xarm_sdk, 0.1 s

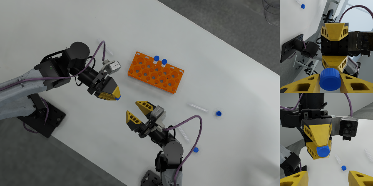R 212 -26 226, 20 98 5, 90 -16 -40, 43. L 215 48 231, -4 -98 -21, 38 -21 90, 20. Camera 211 -50 971, 8 5 -100, 55 -84 0
right.set_servo_cartesian([212.2, -26.2, 225.5, -82.3, -66.1, -18.6])
right.set_gripper_position(391)
left.set_servo_cartesian([215.4, 48.4, 231.1, 102.8, 22.6, 2.4])
left.set_gripper_position(180)

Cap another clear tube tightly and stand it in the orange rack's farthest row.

right.set_servo_cartesian([201.9, -27.5, 232.6, -75.6, -66.9, -23.3])
right.set_gripper_position(400)
left.set_servo_cartesian([206.0, 40.9, 237.9, 100.0, 22.1, -2.0])
left.set_gripper_position(70)
